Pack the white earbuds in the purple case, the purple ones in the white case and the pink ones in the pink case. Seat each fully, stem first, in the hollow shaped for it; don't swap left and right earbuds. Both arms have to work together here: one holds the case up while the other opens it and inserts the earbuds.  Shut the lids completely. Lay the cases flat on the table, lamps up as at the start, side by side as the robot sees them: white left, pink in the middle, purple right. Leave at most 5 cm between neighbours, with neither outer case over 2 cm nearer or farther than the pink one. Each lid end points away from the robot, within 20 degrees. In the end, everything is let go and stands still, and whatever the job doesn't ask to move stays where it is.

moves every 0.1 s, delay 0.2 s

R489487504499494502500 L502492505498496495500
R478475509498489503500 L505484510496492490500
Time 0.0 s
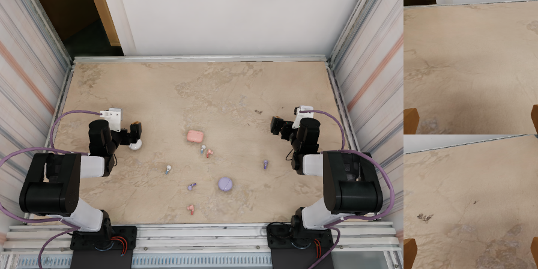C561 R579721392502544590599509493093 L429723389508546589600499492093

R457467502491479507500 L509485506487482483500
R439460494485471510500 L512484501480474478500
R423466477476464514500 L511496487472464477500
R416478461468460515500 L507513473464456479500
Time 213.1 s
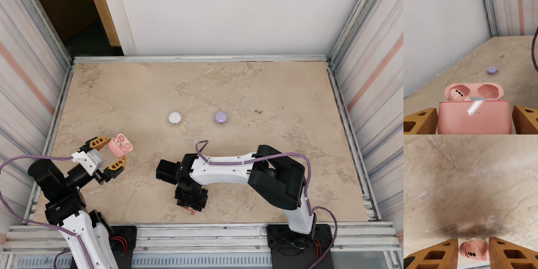C561 R491737315496598483596499473022 L442683343569506572568527432060

R485419548520510511500 L504507520500498506490
R497425554522513505500 L512511537502496509490
R506427555523515503500 L516513553503492510490
R516427553523516502500 L528509558508488508490
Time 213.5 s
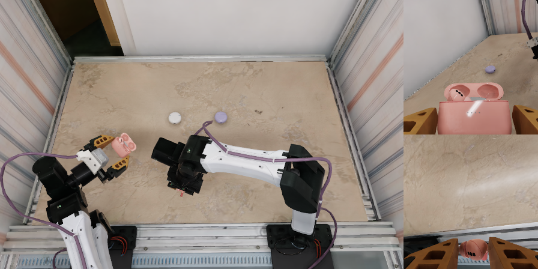C561 R483712325478598498593520471022 L445685345571508569565530430060

R522425551523517502500 L535499560514483506490
R529423547523517502500 L543485547520480500490
R533421544524517502500 L547472537524477493490
R535432536521516501500 L543463519523477485490
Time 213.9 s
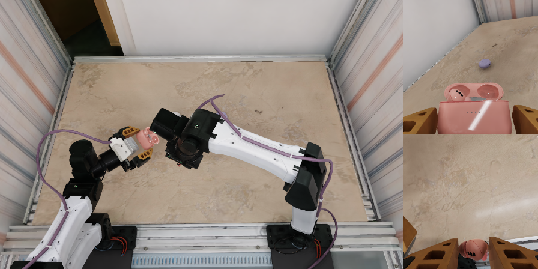C561 R484691341476595520588530464022 L461695356573518566558534426060

R534441530519515501500 L538456506522476478490
R531455523515513501500 L522453499518477474490
R527461519514512501500 L512456495514479473490
R517484514509509499500 L500460495510481474490
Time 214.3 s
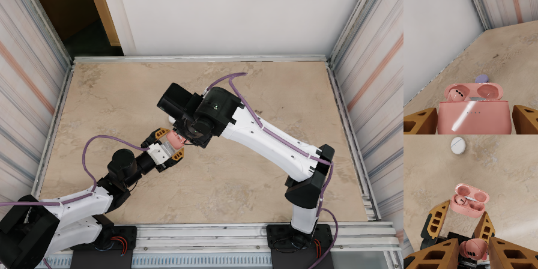C561 R491672352479589540583538459022 L483697356569508572563541434060

R508503510506507497500 L496466494507484475490
R500518508504506496500 L492473498505488480490
R495528508503506495500 L489478503504491485490
R490525508504505498500 L488480506503493488490
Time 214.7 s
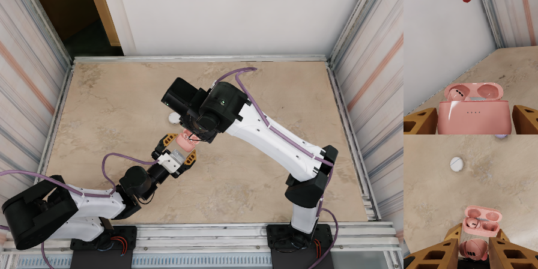C561 R496670354485588545582536456022 L489692352561493579575536445060

R486522510505504500500 L492485504502495491490
R486514509505503502500 L494488503502497493490
R486506508505502503500 L495489503502498493490
R488501507505502504500 L497491502502499494490
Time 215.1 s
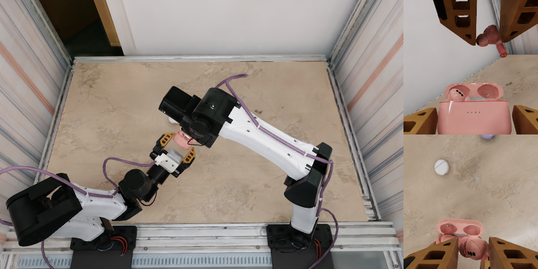C561 R497678355493590543583529453022 L488689352556488582580532450060

R489501506505502504500 L498494501501499496490
R489501506505502503500 L499497501
R490501505505502503500
R492501505504501502500
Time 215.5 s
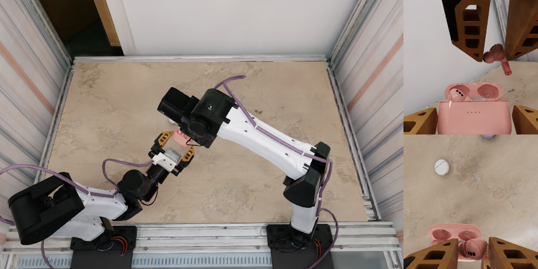C561 R496679355493590544583530453022 L487686352554484582583528451060

R494501504503501502500
R497500503
R498500501
hold
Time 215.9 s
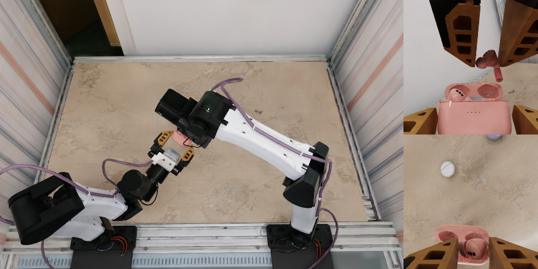C561 R494679356491588547582533453022 L487686352554483582583528451060

hold
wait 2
R498505499503501499500
R495511498505503498500
R494513497505502498500
